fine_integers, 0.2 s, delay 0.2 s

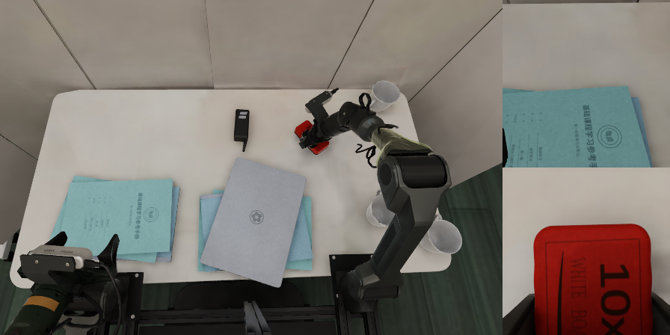R 438 -243 46, 27 23 -94, 60 -80 -2, 55. L 98 286 249, 84 -10 -53, -7 -100 6, 100. Camera -8 1 864, 38 -6 -92, -4 -100 5
43844,-24253,4579,-28182,-9251,-5007,5477,9759,28583,24921,26701,-544,14763,9980

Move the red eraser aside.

43837,-24352,5252,-28217,-9278,-5031,4426,9761,28582,24925,26700,-544,14764,9980
